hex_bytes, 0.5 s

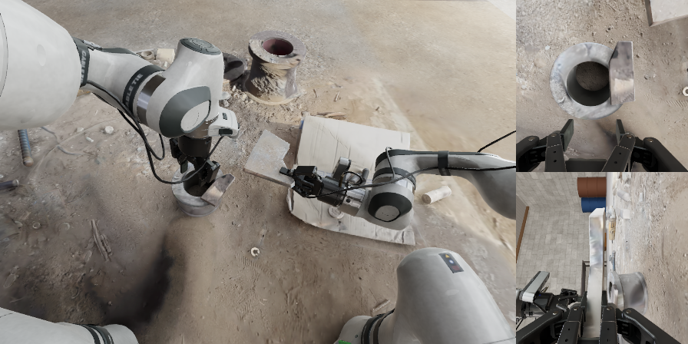R 108 631 446, -92 0 40, 0 100 0, 21. L -145 583 394, -17 98 -9, 80 9 -59, 62. Camera 769, 4 81 58, 100 -5 0

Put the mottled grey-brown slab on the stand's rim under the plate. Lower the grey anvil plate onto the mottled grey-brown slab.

800800800800800800FF45245F075A76CAA89844EB
